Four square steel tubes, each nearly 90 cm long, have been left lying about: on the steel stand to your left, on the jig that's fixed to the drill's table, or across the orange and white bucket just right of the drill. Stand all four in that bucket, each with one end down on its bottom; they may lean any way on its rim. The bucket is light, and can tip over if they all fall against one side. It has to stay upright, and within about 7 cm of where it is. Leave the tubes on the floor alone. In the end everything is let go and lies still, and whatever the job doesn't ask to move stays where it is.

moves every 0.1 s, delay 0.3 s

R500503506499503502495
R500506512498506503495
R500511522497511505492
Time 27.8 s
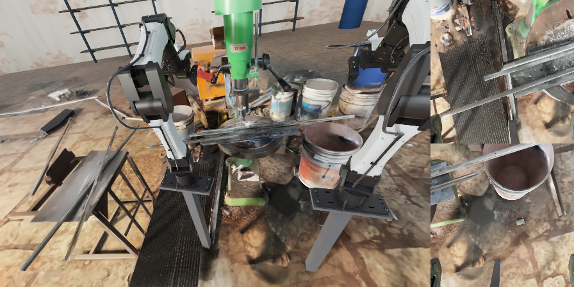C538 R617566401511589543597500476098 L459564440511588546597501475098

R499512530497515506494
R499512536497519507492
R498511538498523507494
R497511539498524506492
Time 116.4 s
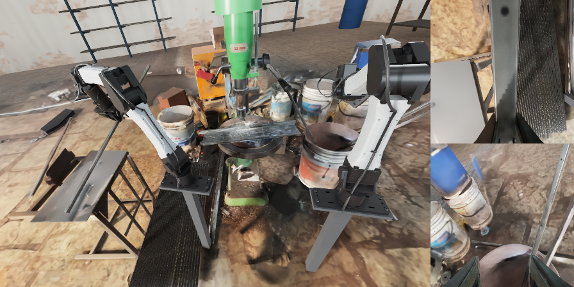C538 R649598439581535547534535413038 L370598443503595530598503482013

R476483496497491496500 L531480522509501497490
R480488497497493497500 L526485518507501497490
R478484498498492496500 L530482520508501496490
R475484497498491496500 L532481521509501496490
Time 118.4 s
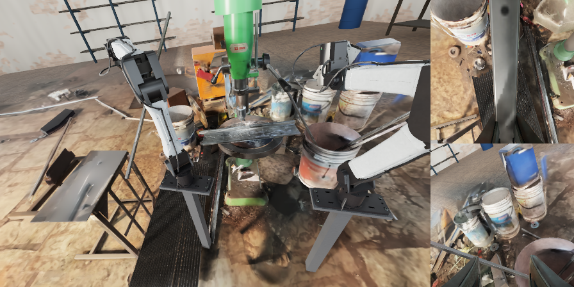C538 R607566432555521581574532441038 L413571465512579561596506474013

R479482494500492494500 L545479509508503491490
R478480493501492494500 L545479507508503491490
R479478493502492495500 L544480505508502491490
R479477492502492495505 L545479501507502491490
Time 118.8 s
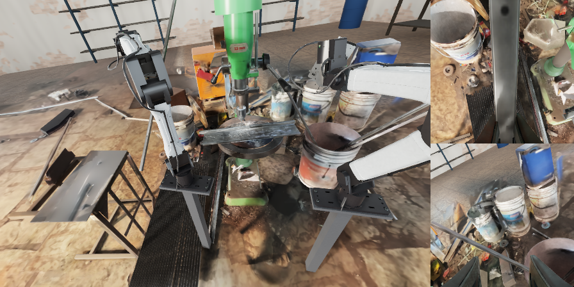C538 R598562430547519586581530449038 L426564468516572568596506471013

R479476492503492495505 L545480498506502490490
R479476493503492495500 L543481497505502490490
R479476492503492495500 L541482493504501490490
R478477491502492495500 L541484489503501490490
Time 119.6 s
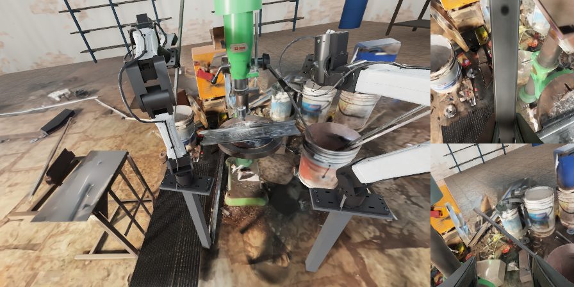C538 R582553423527514595592526470043 L453550464529558576594498465013

R481478489503493495500 L530487481502498489490
R480479489503493495500 L528487480502498490490
R480479489503493495500 L526488478503498490490
R480479489503493495500 L525487477505498490490
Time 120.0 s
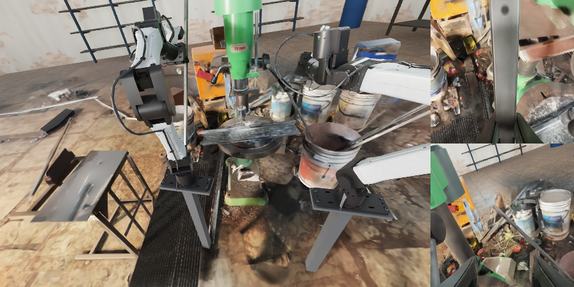C538 R573549419517511598595524481043 L464544456535552578593492464013

R480480488503493495500 L521485477509498490490
R480480488503493495500 L519484477511498491490
R481480488503493495500 L513486477514498493490
R481480488503493495500 L509490478516498496490
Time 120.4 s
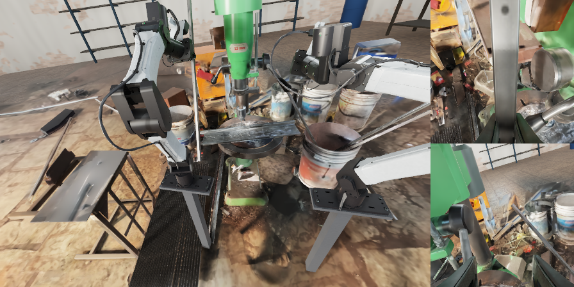C538 R565545415506509599598521493043 L473539446541542581591487461013

R481481487503493495500 L507496475514499498490
R480481487503492495500 L507500473512501500490
R481481487503492495500 L511504474510504502490
R480481487504492495500 L516504475510507503490
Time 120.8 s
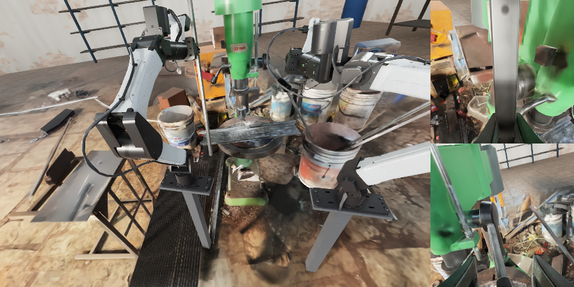C538 R557541410495507600598518504043 L479533435545522586589489456013

R480482486504493496500 L522509480508510506490
R480482486503493496500 L525514483507511508490
R480481487503493496500 L526517487506511509490
R480483487503493496500 L527518488506510510490
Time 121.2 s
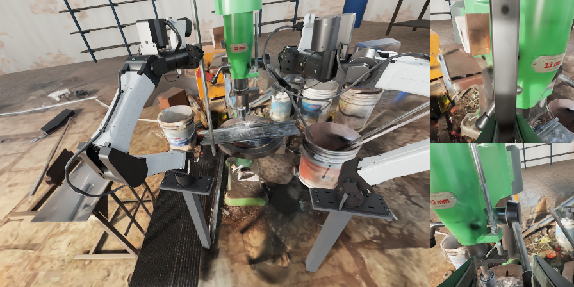C538 R549538405483505598598514516043 L484532421555510583583496445013

R479486487503493495500 L527520490504509510490
R478487487503493494500 L527522492503508510490
R478486487504493495500 L526524493501506508490
R477487487503493494500 L527525492499505507490
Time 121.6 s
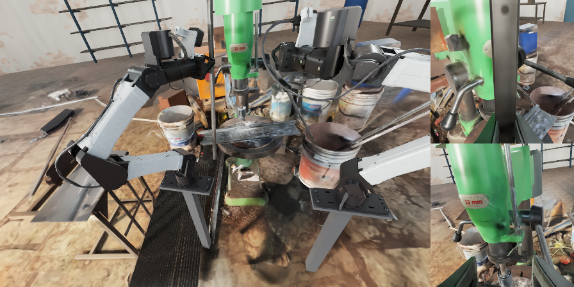C538 R542534399472502596595512528043 L494538412570510571571506430013

R477487487503493495500 L526524490498504504490
R477486487504493496500 L526524490497502501490
R478488488503494495500 L524522489496501497490
R480489490503495496500 L520519490495500494490
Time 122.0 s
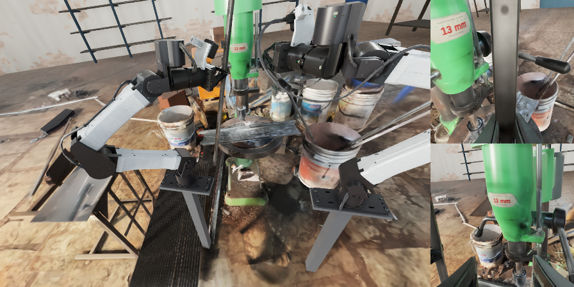C538 R534531393461502592592508538043 L503547406578517560559512420013

R486488493503496497500 L514514493495498493490
R489490496503498498500 L511510494496497493490
R490490497503498498500 L510508494497497493490
R490491497502499498500 L509507495498497493490
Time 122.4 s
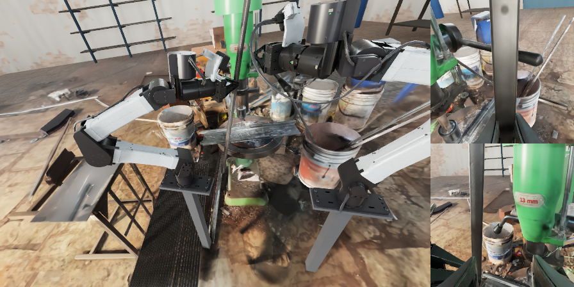C538 R527530389453502588588503547043 L511554399584516552551510415013

R492490498502499499500 L508506498498497494490
R493491498 L507506499498497496490
R495492499 L506505499498497497490
R494492499502499499500 L506504498499497496490
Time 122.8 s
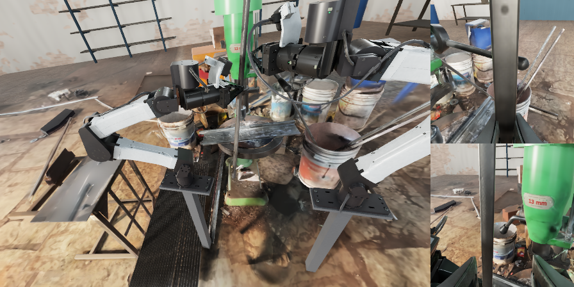C538 R524529387450502587587501549043 L514556395586510550550504413013

R493491499 L507502497501497494490
R492491498502499499500 L507502497501497494490
R493491499 L505504500501497497490
R495492500 L503505502501497500490
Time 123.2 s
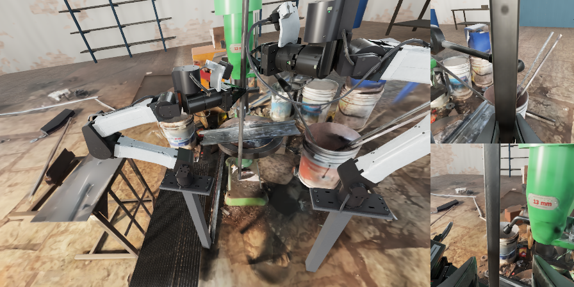C538 R523529386449502586586501551043 L516557394587506550550502413013

R496492501 L503503502
R497492501 L503501502
R497492501 L503500501
R497492501 L503501501
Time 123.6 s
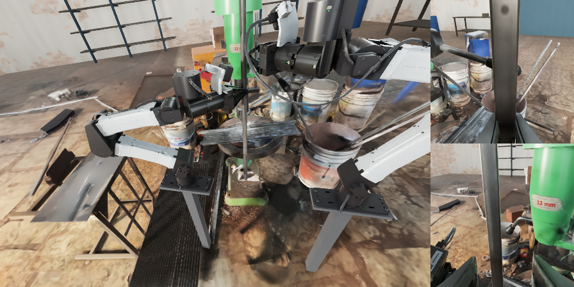C538 R522529385448502585585500552043 L517558393587501550550500413013

R498495501 L503502501
R499497501 L503503501
R500498501 L503503500
L502501500
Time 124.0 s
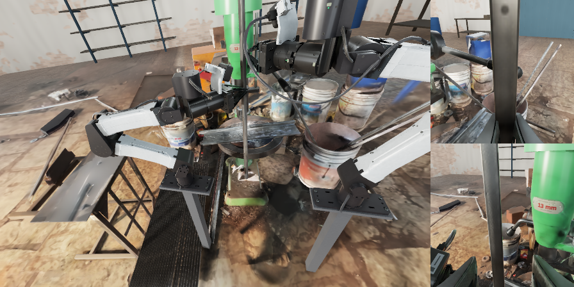C538 R521528385448501585585500552043 L517557393586500551551500414013

hold
hold
hold
R493500511
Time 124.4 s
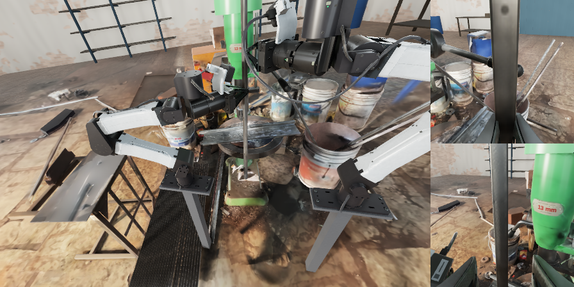C538 R521527385448501586586499552043 L517558393586501552552501414013

R486500521
R482502527
R480503525500497499500
R484501518500496499494
R487500512500496500494
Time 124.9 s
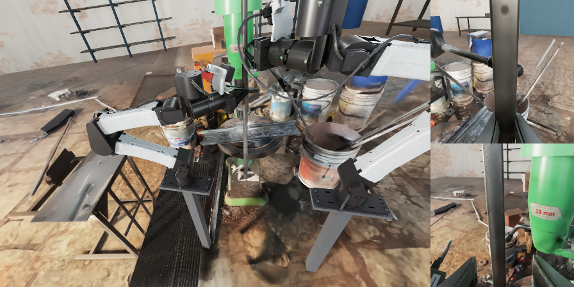C538 R519526390451500587587500549043 L517558393586501552552501414013

R492499506500496500500
R496500503500497500500
R498500500500497500462
R499500500500498500462
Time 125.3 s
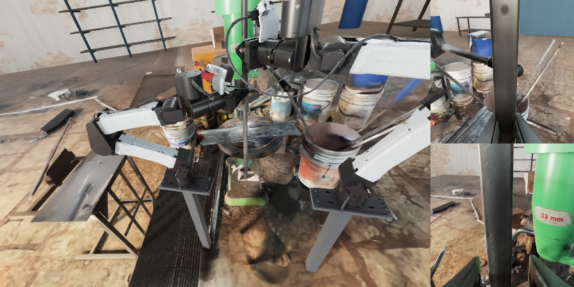C538 R515527396451501587587499549038 L517558393586501552552501414013

R500500500500498500487
R500501500500499499487
R501501499500499499487
hold
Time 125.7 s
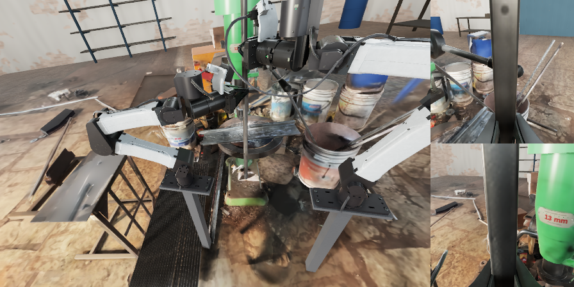C538 R514527396449501586586500551013 L517558393586501552552501414013

L500500499499500500527
L499500499499500500527
R505501498499499499490 L495501498499500500533
R509499496498499501490 L492501496500500500514
R524498493496499501490 L487501492500500500520
R539493491494500502490 L483503491500499501514
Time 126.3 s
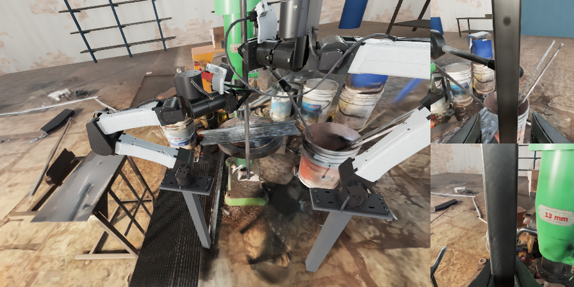C538 R514528396449502586586498551013 L517558393586501552552501414042

R541488491495500505490 L484504494500497502507
R543483493496501507490 L483503497500496502515
R542483495497502506490 L482504497500495502515
R544485495497502504490 L479501496499495500507
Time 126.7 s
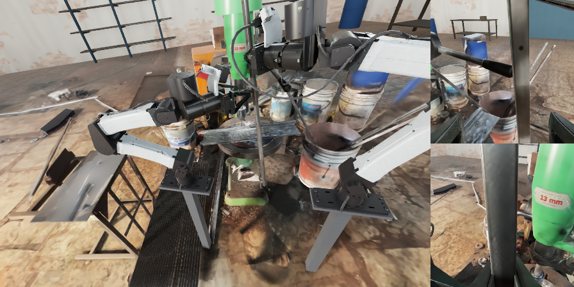C538 R520532394449512585585493552013 L514557389588500548548500412065

R546482496499503504490 L480500499499494500514
R547480496500503504490 L482500504500493500514
R545481497501503503490 L484499506500493500507
R543482500502504500490 L487499505500494500500
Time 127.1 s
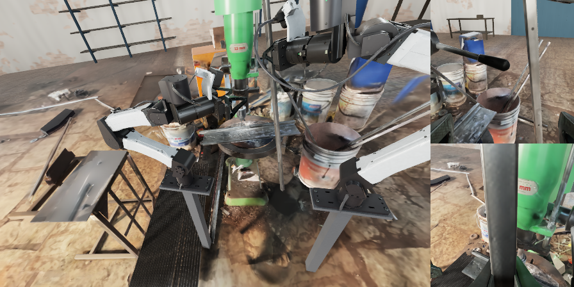C538 R534532394452518586586493550013 L510558385589501546546501411084

R542483503503504498490 L490500505500495501500
R539484505504504496490 L492500505500496501500
R534484511505504496490 L493499505500496501500
R528483517506504495490 L495499504
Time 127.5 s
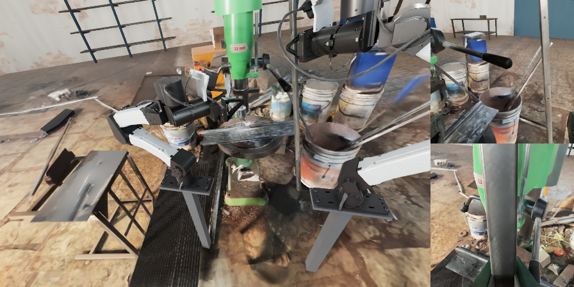C538 R550530395459520589590493543013 L506558384587500549549500413094

R524484521506504494490 L496500504
R519483525507502495490 L497500503
R515485531507501495490 L497500502
R513487533506500495490 L498500502
